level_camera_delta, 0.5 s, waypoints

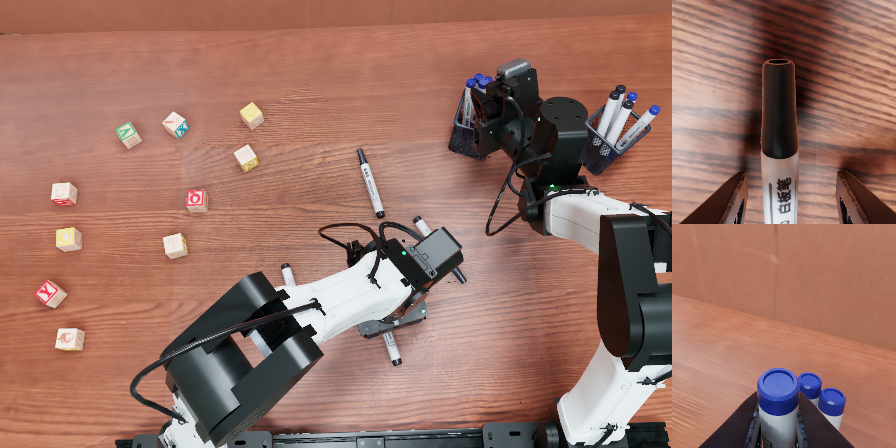R 203 754 493, -38 29 88, 91 -3 40, 14. L 52 882 171, 0 100 -1, 96 0 29, 41. Camera 896, -3 94 35, 100 3 0

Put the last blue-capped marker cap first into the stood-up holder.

R500531489494501501495 L496504497499499501501
